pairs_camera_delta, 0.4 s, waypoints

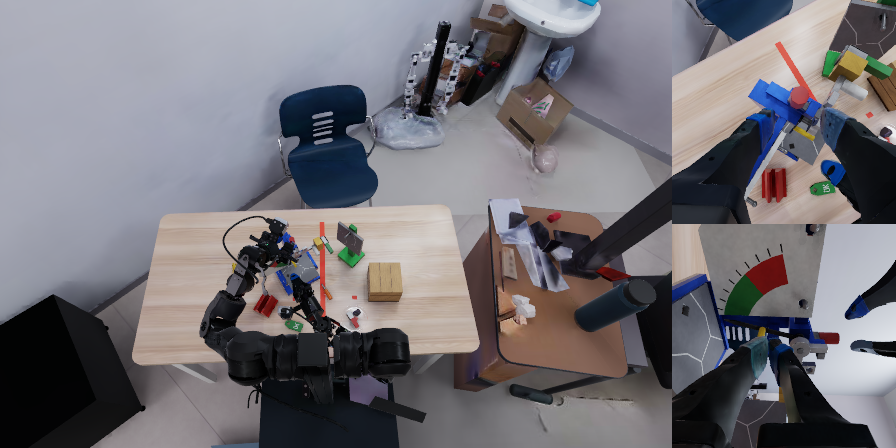R -140 168 1254, -50 -74 44, -2 -50 -87, 0. L -154 56 1204, 35 -18 92, 87 42 -25, 36. Camera 1368, 0 -50 -87

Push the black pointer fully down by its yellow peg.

R: position x=-18 y=-26 z=+15 rotation rx=+0.3 ry=-0.1 rz=-0.3 | L: grip=+1
